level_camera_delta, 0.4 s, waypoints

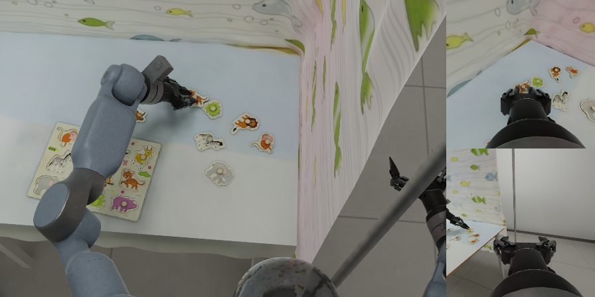R 447 1292 570, -18 27 95, 98 1 18, 103. L -84 1407 788, 48 81 34, 58 0 -82, 28. Camera 1425, 0 91 41, 100 0 0

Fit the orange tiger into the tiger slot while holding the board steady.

L500501501500500500472
